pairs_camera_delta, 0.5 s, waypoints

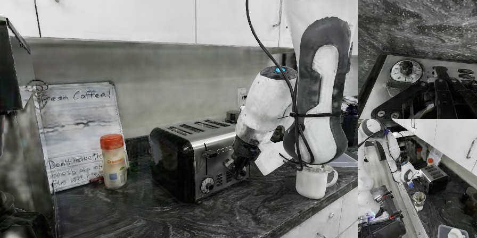R 170 167 662, -10 77 63, -83 29 -48, 1. Camera 375, -3 -98 -21

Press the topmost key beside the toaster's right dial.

position x=+0 y=-1 z=-3 rotation rx=-0.3 ry=+0.1 rz=+0.0 grip=+1
